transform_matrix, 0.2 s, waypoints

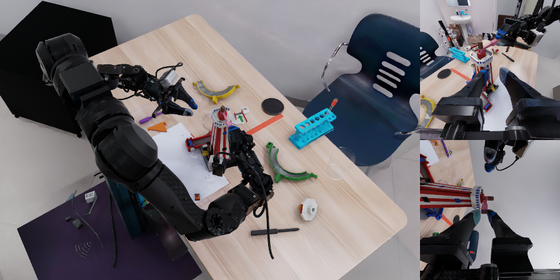R 315 -86 233, 25 97 -6, -1 6 100, 13. L 266 31 231, 47 -86 -21, -88 -48 1, 19. Camera -98 -572 1094, 33 47 -82, 83 -56 1
right matrix: -0.967 -0.013 0.254 0.315 0.253 0.062 0.965 -0.086 -0.028 0.998 -0.057 0.233; gripper: 0.013
left matrix: 0.106 -0.878 0.467 0.266 -0.176 -0.479 -0.860 0.031 0.979 0.009 -0.205 0.231; gripper: 0.019

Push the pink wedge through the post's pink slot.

right matrix: -0.967 -0.008 0.253 0.316 0.252 0.070 0.965 -0.080 -0.025 0.998 -0.066 0.233; gripper: 0.000
left matrix: 0.105 -0.878 0.467 0.266 -0.178 -0.478 -0.860 0.032 0.979 0.007 -0.206 0.231; gripper: 0.020
